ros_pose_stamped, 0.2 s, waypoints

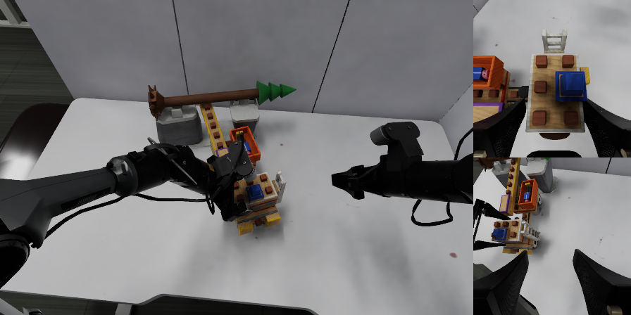R 323 -191 224, 44 50 -75, 44 -85 -30, 60. L 316 14 123, 23 -51 -83, -91 -41 0, 78. Camera 13 -10 697, 57 6 -82, 11 -99 0
right_pose: {position: {x: 0.3232, y: -0.1910, z: 0.2238}, orientation: {x: -0.920, y: -0.171, z: -0.279, w: 0.218}}
right_gripper: {position: 0.0596}
left_pose: {position: {x: 0.3161, y: 0.0142, z: 0.1227}, orientation: {x: 0.802, y: -0.520, z: 0.248, w: 0.160}}
left_gripper: {position: 0.0779}

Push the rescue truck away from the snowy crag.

right_gripper: {position: 0.0602}
left_pose: {position: {x: 0.3167, y: 0.0094, z: 0.1222}, orientation: {x: 0.799, y: -0.521, z: 0.252, w: 0.164}}
left_gripper: {position: 0.0768}
